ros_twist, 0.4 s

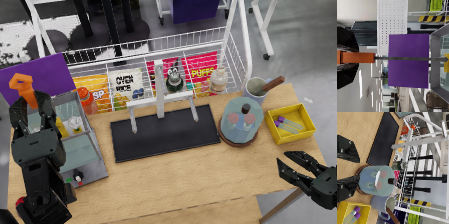R 412 -274 260, 79 38 -49, 43 -90 0, 26. L 552 297 501, 98 19 -10, -19 98 -1, 20. Camera 152 77 1088, 47 -8 -88, -17 -99 0

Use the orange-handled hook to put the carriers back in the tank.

right_twist: {linear: {x: 0.000, y: 0.000, z: 0.000}, angular: {x: 0.00, y: 0.00, z: 0.00}}
right_gripper: {position: 0.026}
left_twist: {linear: {x: 0.009, y: -0.138, z: -0.001}, angular: {x: -0.01, y: -0.02, z: -0.05}}
left_gripper: {position: 0.004}
